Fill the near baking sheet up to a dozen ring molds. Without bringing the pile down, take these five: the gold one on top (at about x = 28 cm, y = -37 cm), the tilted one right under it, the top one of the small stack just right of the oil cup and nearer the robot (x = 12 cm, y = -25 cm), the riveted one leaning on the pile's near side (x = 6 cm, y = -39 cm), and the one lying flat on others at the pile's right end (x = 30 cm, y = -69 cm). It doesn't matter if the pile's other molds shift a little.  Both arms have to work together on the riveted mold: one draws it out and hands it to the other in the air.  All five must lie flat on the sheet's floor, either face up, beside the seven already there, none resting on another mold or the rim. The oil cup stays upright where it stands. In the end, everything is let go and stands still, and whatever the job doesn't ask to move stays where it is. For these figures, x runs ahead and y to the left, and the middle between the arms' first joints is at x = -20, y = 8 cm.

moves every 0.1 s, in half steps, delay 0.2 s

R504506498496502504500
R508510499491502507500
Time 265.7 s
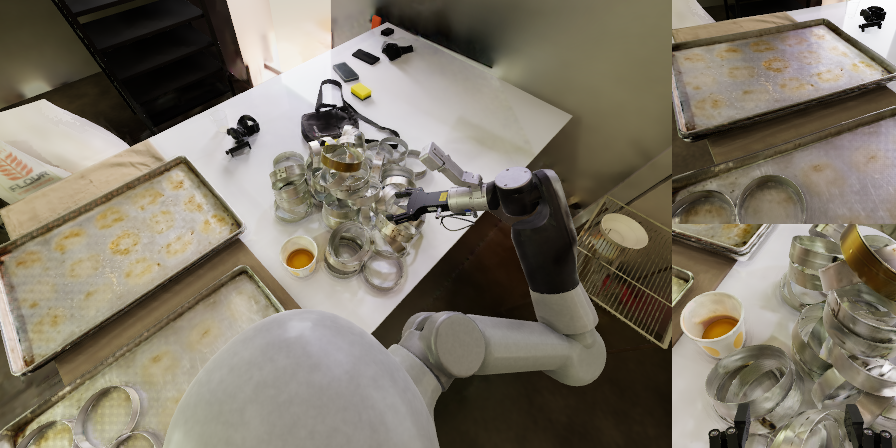C558 R536643351425558532541503591070e615647272 L382640209475558578595499532069e455641121

R518520498482506516490
R523528494476508522490e503486454
R533538493467512529482e502480444
R543552494459514530488
R543554494456514534482
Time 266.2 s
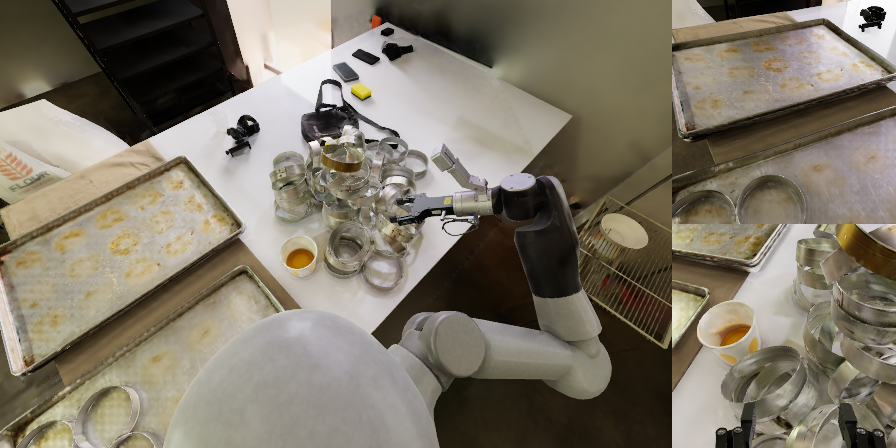C558 R539646350419552526542521588059e615648266 L382640209475558578595499532069e455641121

R541550494458514534488
R537542496465512529485e499490472
R531536495469510525491e500482478
R523530494478508516492
R514520497485506511500
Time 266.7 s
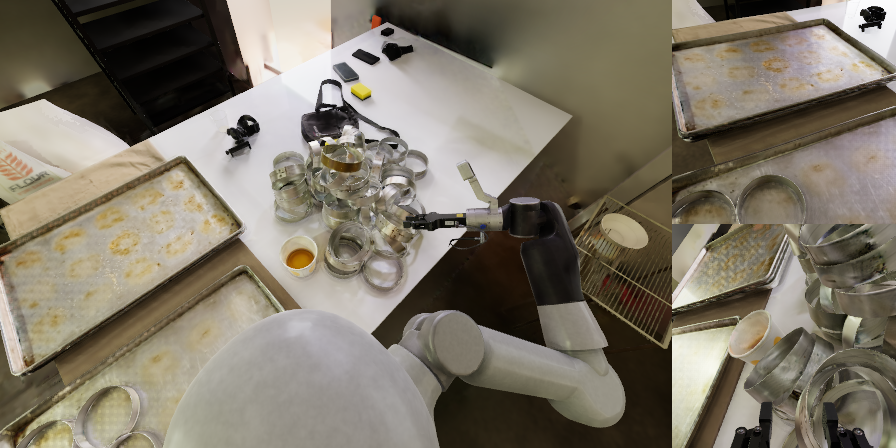C558 R549659348408534520538563567033e614647258 L382640209475558578595499532069e455641121

R506508499493502505500
hold
hold
hold
R494504501503494506500
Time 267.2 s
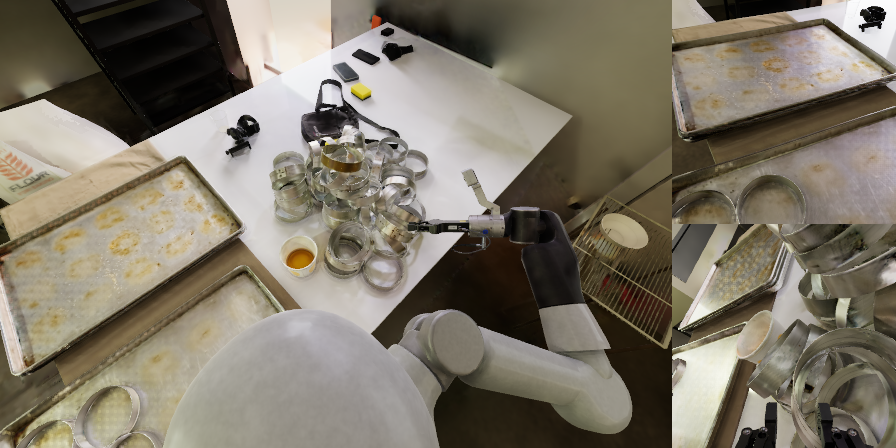C558 R551661348407531520537569562030e614647257 L382640209475558578595499532069e455641121

R488510501509488511500
R476518502511482513500
R468520503513480515500
R462518502509486511495
R460514500503492506495
R470506497e501498506
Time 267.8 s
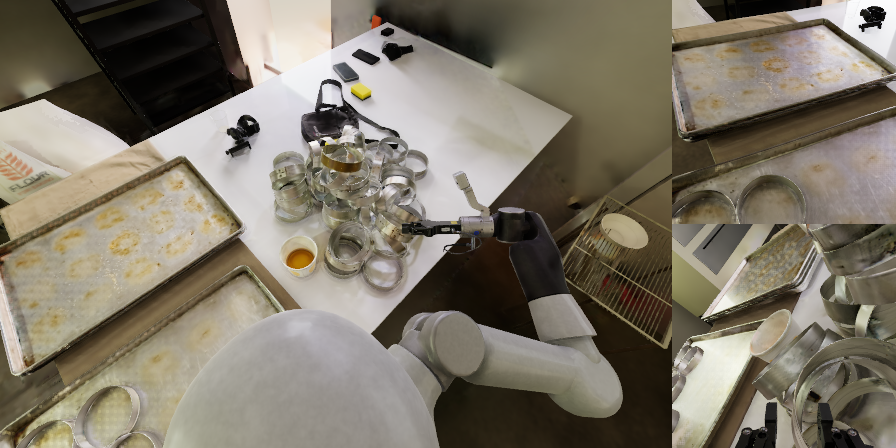C558 R546665348403521511522566572029e614649262 L382640209475558578595499532069e455641121

R478502498e502492502
R490504497500500500475
R494502497500500500475
R498500500500500500486
hold
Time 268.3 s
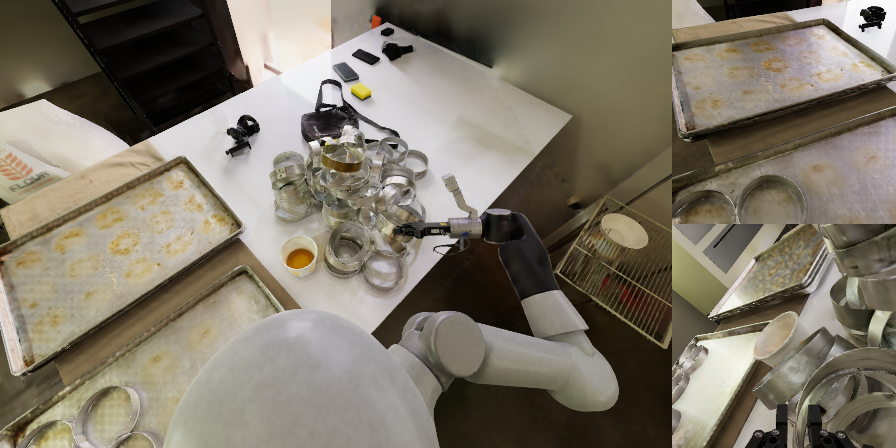C558 R540666348402518509519566573009e614650264 L382640209475558578595499532069e455641121

hold
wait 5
R498496500
R494488501
R486472501
R480458500 Le508484497
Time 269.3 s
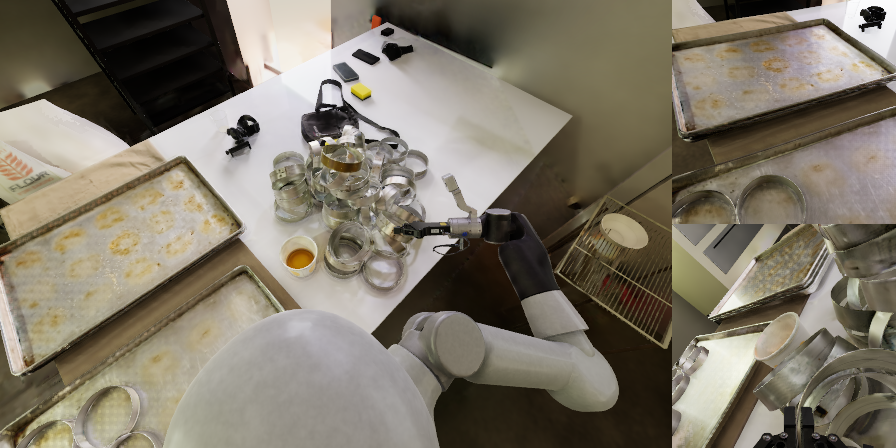C558 R540666348402519509519566572004e614650264 L382640209475558578595499532069e455640121

R470438499506500501497 L501500506e506484497
R462422498508500501497 L501500510500502500500
R445416490514494501497 L503496526504506500496
R433418487520490500497 L502496538506510501500
R413432481525484494497e505482551 L507496555508512501492
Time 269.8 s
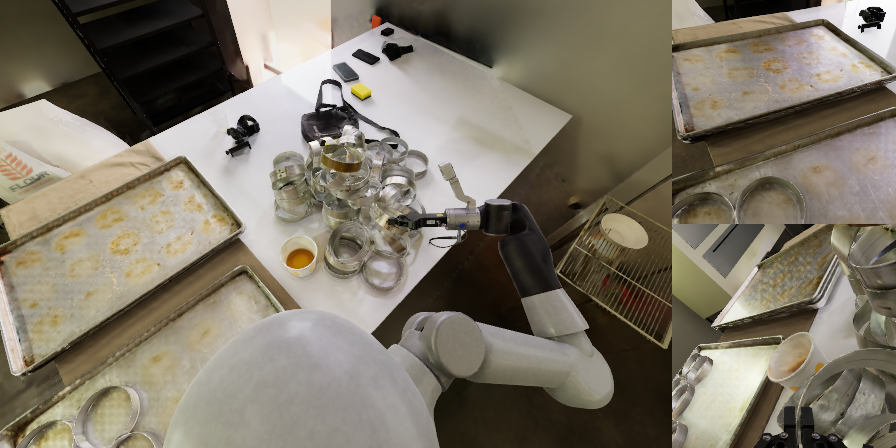C558 R533653348402519510520564574004e614650266 L382639210475557578595499531069e455639121

R400446478527478491497e505470567 L508494563510514503494
R384468472529472487497 L509494567510516503491
R376474470532470485497 L507492567510516501494
R373484465532472485497 L507492569510516501491
R373492465531474487497 L507494567510516501494
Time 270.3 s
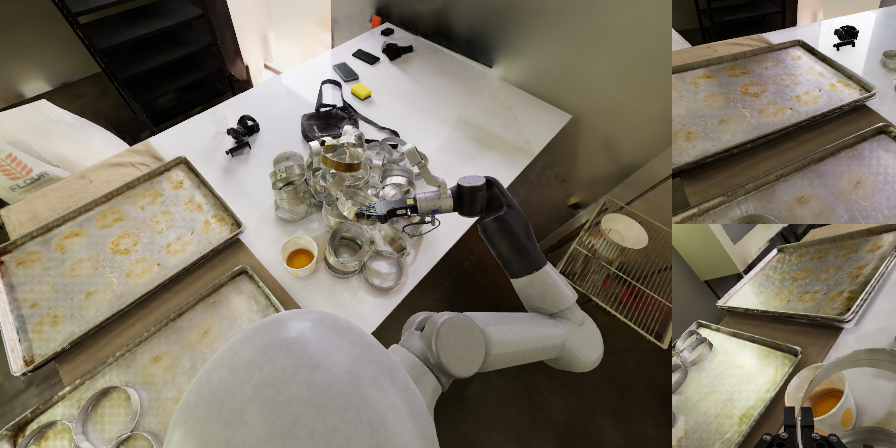C558 R509641344404526499511545589004e614646281 L383638224483551584598499521058e446641122

R373508461531476489497 L508494565510514501492
R374516457531478489497 L505494567510514501494
R378526456531480489497 L507494567510516501491
R378528456531482489497 L508494565510516501494
R378532456529482489497 L506494557508512501493
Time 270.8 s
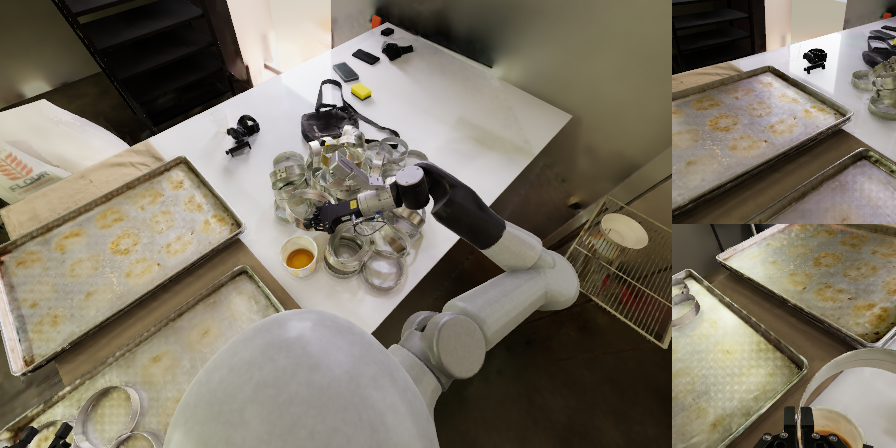C558 R478643337408539491498517599004e605637307 L384636241493544590600499508046e434640126

R378532454529480489497 L505496549508510501500
R394530459525484490497 L503496534506508501500
R407526465521486492497 L502498524
R434518475515490495497 L501498514
R456510482510492497497 L501500506
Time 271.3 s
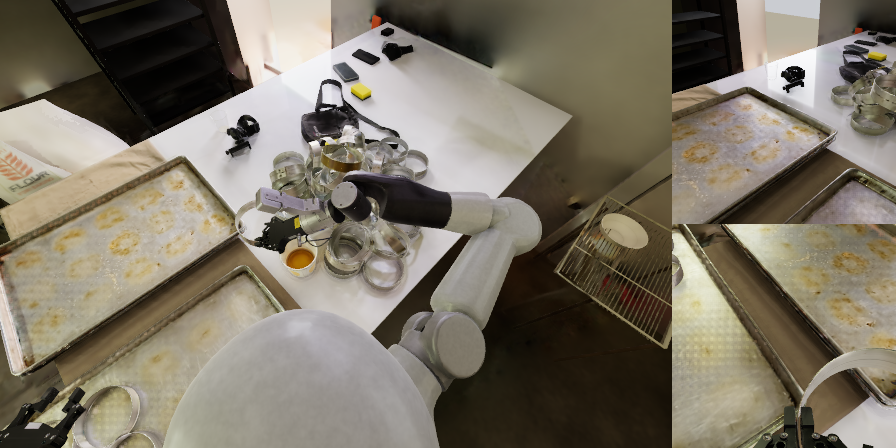C558 R449650328414550492486492599004e586625329 L385635252501538592600501499038e426637129

R479504492504496498497
R492500495
hold
hold
hold
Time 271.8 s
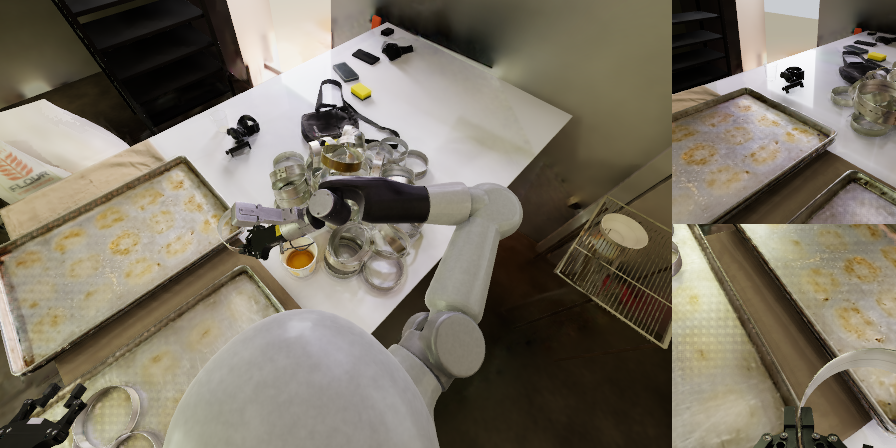C558 R441652325415552491481486597004e577622334 L386635253501538592600501498038e425636130

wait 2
L498500500e500500500
L496500498502500498500e500504500
L492500497504498496500e502508500
L486498497504496496500e502514500
L480498496507494495500e502518502
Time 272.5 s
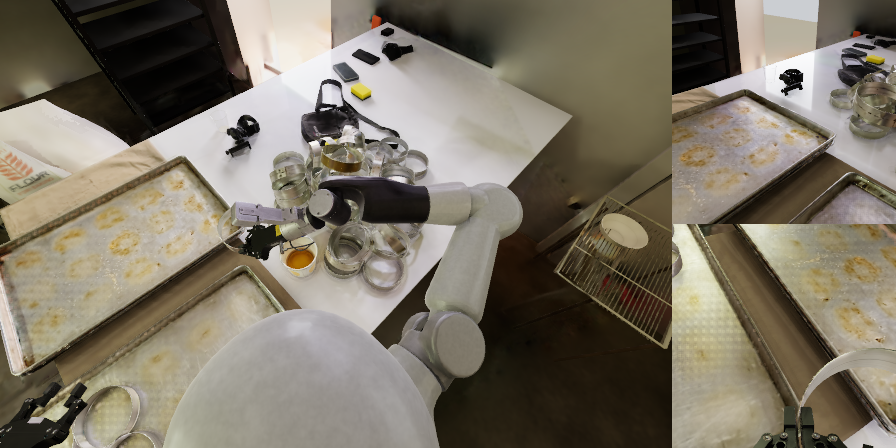C558 R441652325415552491481486597004e577622334 L385635253502537593600499498038e425637130

L478498496507492495500e504522502
L476500496509492493500e504528504
L476500496509492491500e501532506
L474500499511492489500e501536508
L476500504513492489500e499538512
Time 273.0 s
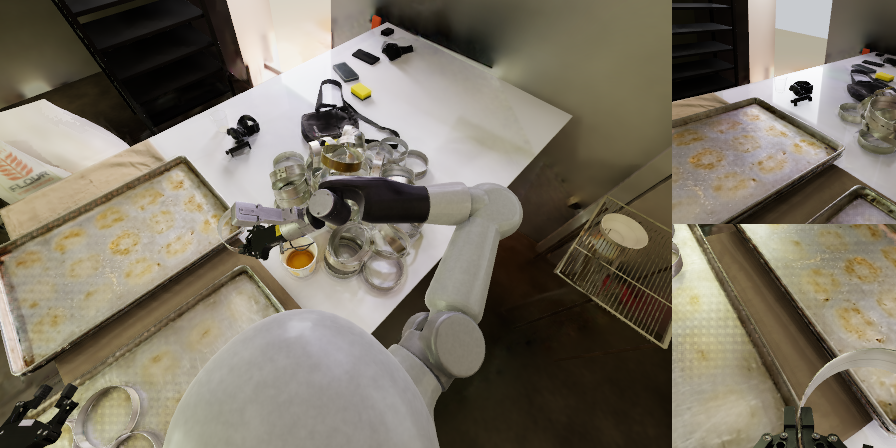C558 R441652325415552491481486597004e577622334 L380636253498531595600493504038e425643131

L477502508513494487500e496542516
L481502514514496485500e492544521
L484502521514496485500e489546525
L487502527514498485500e487546531
L492502537514502485500e482546536
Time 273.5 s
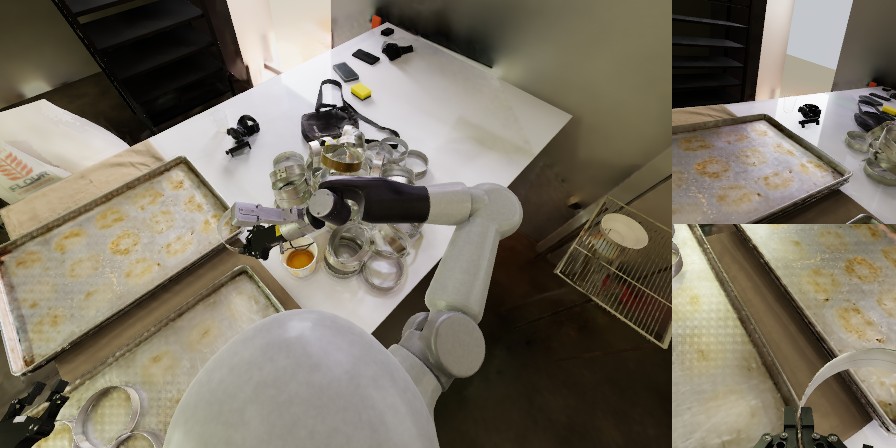C558 R441652325415552491481486597004e577622334 L375637255497522597598482507038e424652135

L499500546514504485500e476544544
L509498555513506487500e473542548
L516494564511510487500e469538553
L523492573509512489500e464532561
L532486580509514491500e461526564
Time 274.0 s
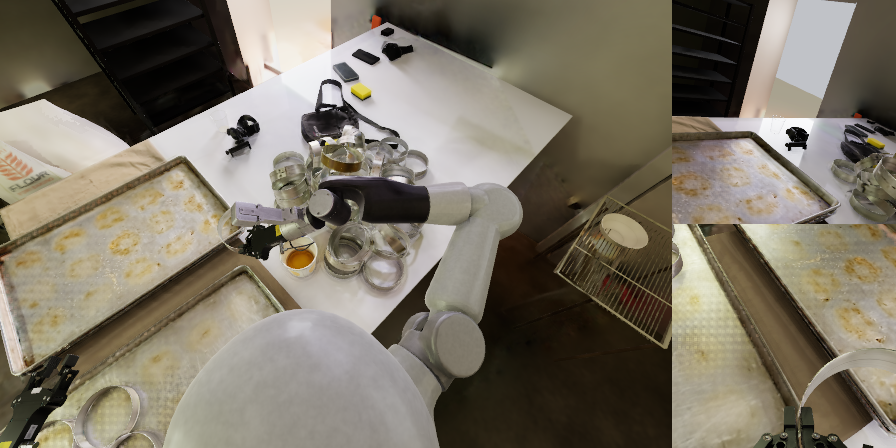C558 R441652325415552491481486597004e577622334 L375639267502512599595469502038e419662145

L544482587507518493500e459518568
L551480590504520496500e457508572
L559476590502520500500e456500574
L567476589500520502500e456492576
L574474586497522506500e456482576
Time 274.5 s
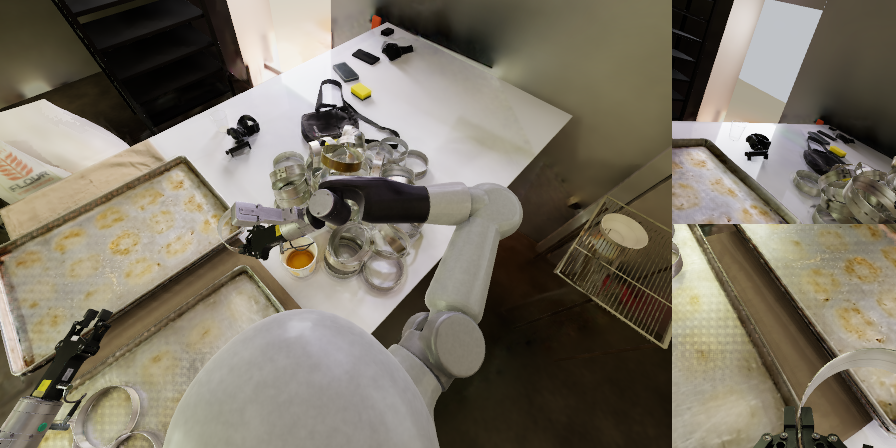C558 R441652325415552491481486597004e577622334 L385637288516507598592463488038e409666161

L576476582495522510500e456472574
L577478578495520514500e459464572
L579482572492518515500e463456569
L576486564490518519500e465450565
L571490557490516521500e470444561
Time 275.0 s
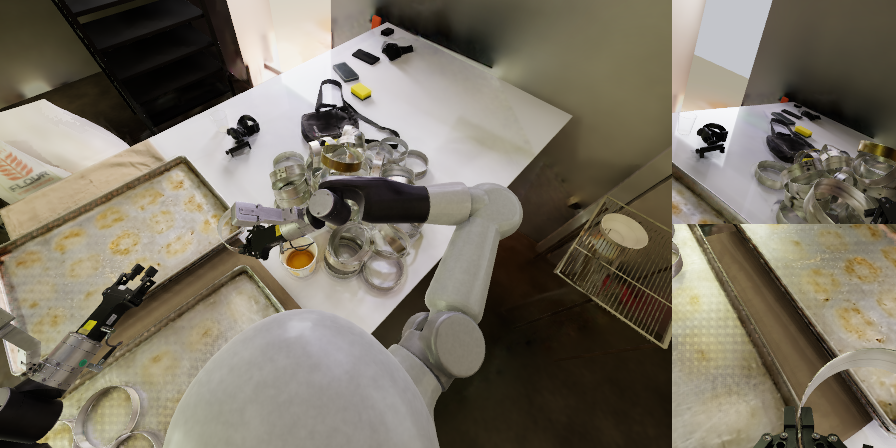C558 R441652325415552491481486597004e577622334 L405633310533515593591469472038e398659180

L561496550490512523500e474440556
L554500544487510525500e479436550
L545502537487508525500e482434544
L535504532487506525500e486434539
L525506527489504525500e491436533
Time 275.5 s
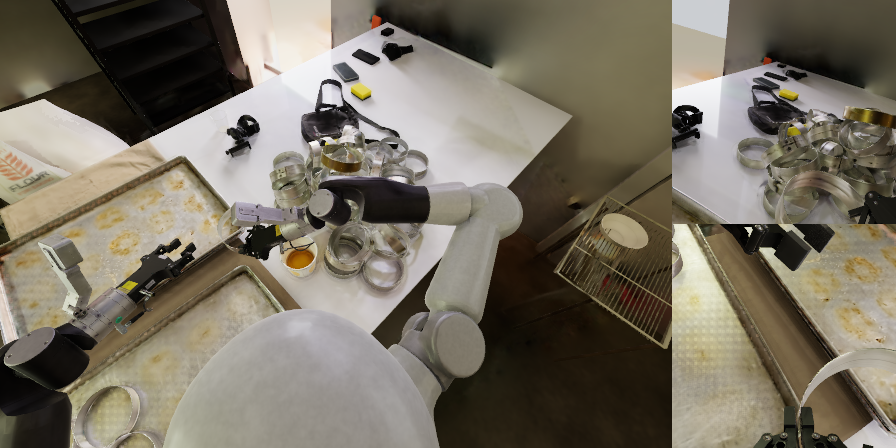C558 R441652325415552491481486597004e577622334 L419634321538530587592482466038e392647192

L518506522489502525500e493438527
L510506517490502523500e496442524
L505504515492500521500e498448520
L499504512494498520500e501454514
L497502508494498518500e501462510
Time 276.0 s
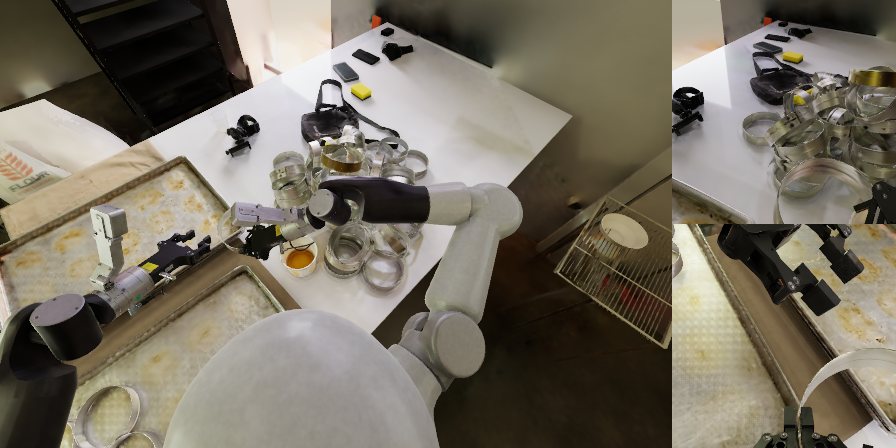C558 R441652325415552491481486597004e577622334 L424636327532546583594497465038e390632199

L495500506495500514500e501468508
L496500504497500510500e501476506
L496500504497500506500e502486504
Le502494502
hold
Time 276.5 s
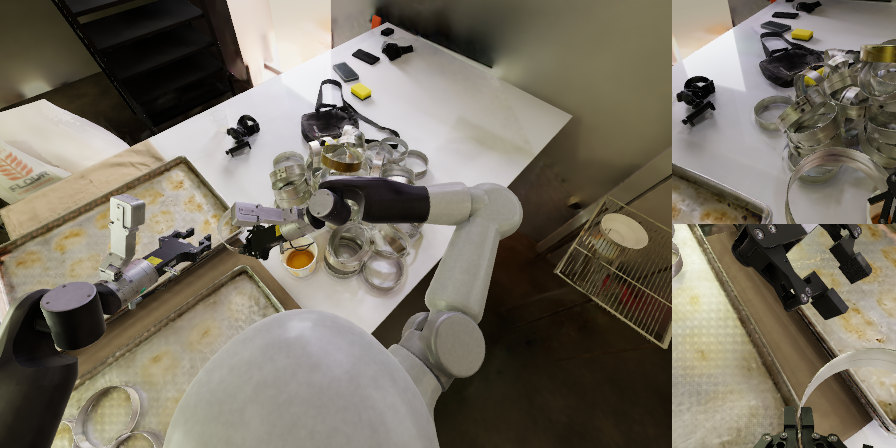C558 R441652325415552491481487597004e577622334 L422637329526553581594506466038e390624202

hold
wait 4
L505506511
L508512521496500502500
L516524544492502503500
L522532562489502505500
